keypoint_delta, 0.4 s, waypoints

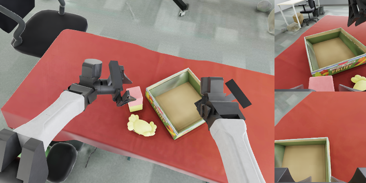R 266 622 279, 50 75 44, 47 19 -86, 40. L -23 623 370, 89 37 25, 22 12 -97, 74. Camera 770, 0 86 51, 100 0 0

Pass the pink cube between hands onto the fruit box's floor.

R501499492503504491500499498 L496505499501499503498501502
